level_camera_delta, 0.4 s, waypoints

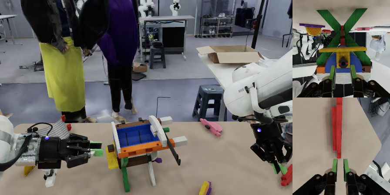R 413 511 519, 34 86 -39, 56 -52 -65, 16. L -154 429 530, 94 23 25, -26 2 96, 32. Camera 567, -1 44 90, 100 2 0

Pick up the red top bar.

R512534487500500500499 L500500500500500500499
